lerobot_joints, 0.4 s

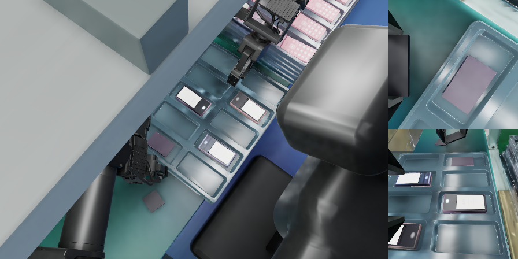R joints -77 -78 105 -119 -140 40 -21, 293 -180 154, 1 60 -80, 1 -80 -60, 54. L joints -57 39 -76 -98 94 85 32, 343 165 46, -2 0 -100, -81 -59 1, 76. Camera 146 206 944, 18 -24 -95, -80 -60 0
{"right_j1.pos": -77.0, "right_j2.pos": -77.8, "right_j3.pos": 104.6, "right_j4.pos": -118.6, "right_j5.pos": -140.5, "right_j6.pos": 40.3, "right_j7.pos": -20.9, "right_grip.pos": 51, "left_j1.pos": -56.7, "left_j2.pos": 39.0, "left_j3.pos": -76.4, "left_j4.pos": -98.2, "left_j5.pos": 94.5, "left_j6.pos": 84.6, "left_j7.pos": 32.0, "left_grip.pos": 71}

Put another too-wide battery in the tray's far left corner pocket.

{"right_j1.pos": -77.0, "right_j2.pos": -77.8, "right_j3.pos": 104.6, "right_j4.pos": -118.6, "right_j5.pos": -140.5, "right_j6.pos": 40.3, "right_j7.pos": -20.9, "right_grip.pos": 51, "left_j1.pos": -73.1, "left_j2.pos": 26.5, "left_j3.pos": -100.4, "left_j4.pos": -101.3, "left_j5.pos": 61.5, "left_j6.pos": 76.6, "left_j7.pos": -6.8, "left_grip.pos": 65}
